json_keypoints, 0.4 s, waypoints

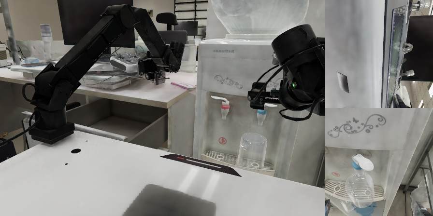R 249 -164 72, 87 9 -48, 11 -99 1, 87. L 560 382 90, 32 94 -11, 8 9 99, 45. Camera -304 -110 230, 86 40 -33, 42 -91 0
{"right": {"points": [144.3, -175.0, 129.2, 243.4, -110.8, 71.4, 254.7, -217.6, 72.0]}, "left": {"points": [521.7, 269.2, 103.3, 562.3, 385.2, 121.9, 557.0, 379.3, 57.4]}}

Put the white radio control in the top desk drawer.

{"left": {"points": [520.7, 266.5, 140.4, 559.8, 380.3, 136.3, 558.4, 378.3, 116.4]}}
